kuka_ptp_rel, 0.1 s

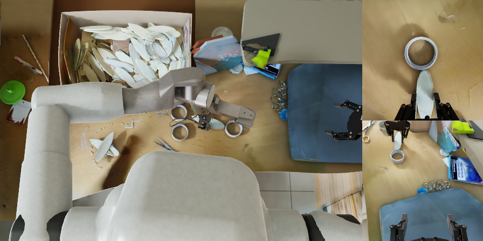R joints 51 112 -84 -101 44 -26 51, 284 -408 152, 36 61 -71, 93 -33 18, 69. L joints -65 13 92 -93 -8 57 -57, 308 -79 19, -7 -20 -98, -95 32 0, 29. Camera 52 6 1021, 25 0 -97, 1 -100 0

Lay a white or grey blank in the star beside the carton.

R: GRIP(70.2)
L: PTP_REL {A1 0.08, A2 0.05, A3 0.02, A4 -0.07, A5 0.02, A6 0.01, A7 0.08}
L: GRIP(0.0)
